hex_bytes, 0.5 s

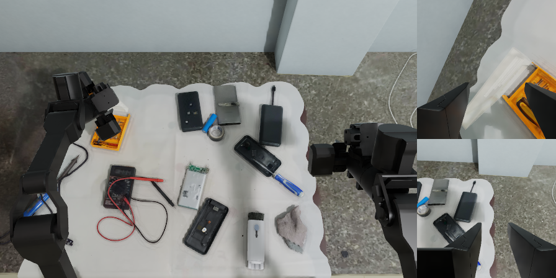R 285 628 305, 0 64 77, 100 -2 2, 27. L -305 802 529, 12 69 71, 47 59 -66, 56. Camera 924, 0 89 45, 100 0 0

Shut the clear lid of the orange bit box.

800800800800800800AFF7438FB75878278980458B
